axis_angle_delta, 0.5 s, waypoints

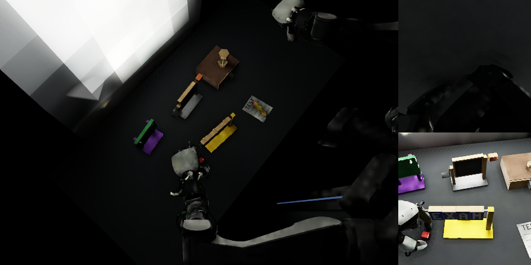R 410 -369 191, 9 18 -98, 89 -46 0, 30, tips -48 -100 66, -48 -44 71, -30 -74 2, -42 -74 -12, -52 -71 -29. L 357 174 12, -18 -55 -82, 95 -31 0, 33, tips 10 -98 78, 11 -40 79, 18 -73 14, 36 -72 6, 55 -70 -2. Camera 239 317 1011, 19 -21 -96, -76 -65 0

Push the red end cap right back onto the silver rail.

right position: 0.0 0.0 -0.1; rotation: -0.96 -0.02 0.29 0.1; gripper: 3.5; thumb: 0.0 0.1 0.0; index: 0.0 -0.1 0.0
left position: 0.0 0.0 -0.1; rotation: 0.48 -0.56 0.67 0.5; gripper: 0.0; thumb: 0.1 0.7 -0.2; index: 0.1 -0.6 -0.2; ring: 0.0 0.0 0.0
